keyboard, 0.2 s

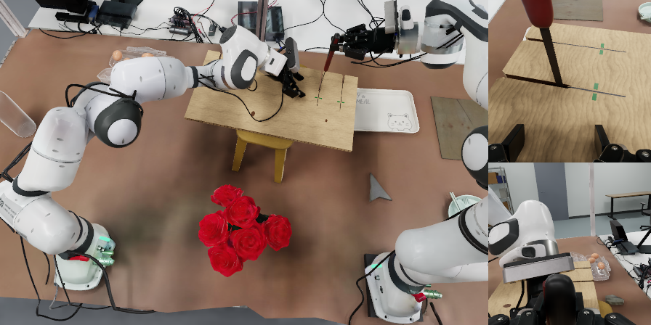R 294 755 785, -95 27 18, 20 6 98, 31. L 221 939 765, 74 68 0, 0 0 -100, 71. Camera 1196, 2 90 44, 100 -2 0

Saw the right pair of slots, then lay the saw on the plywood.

R> a2 r25 s9 i2 x31 L> x1
